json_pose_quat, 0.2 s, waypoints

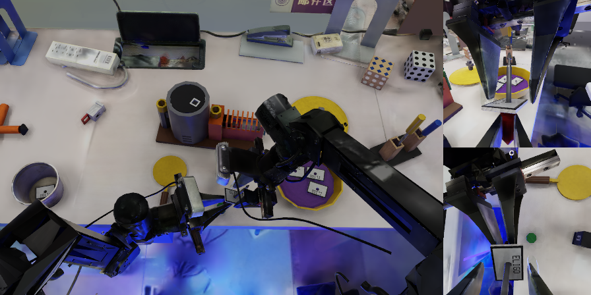R 259 -37 144, -16 54 -82, 98 2 -18, 42. L 252 -12 120, 30 -95 -5, -95 -30 -1, 15. Camera -11 8 840, 47 -2 -88, -2 -100 1
{"right": {"position": [0.259, -0.037, 0.144], "rotation": [0.263, -0.685, -0.665, -0.137], "gripper": 0.042}, "left": {"position": [0.252, -0.012, 0.120], "rotation": [0.405, 0.582, -0.432, 0.557], "gripper": 0.015}}

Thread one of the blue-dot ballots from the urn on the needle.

{"right": {"position": [0.260, -0.039, 0.146], "rotation": [0.262, -0.685, -0.665, -0.140], "gripper": 0.043}, "left": {"gripper": 0.000}}
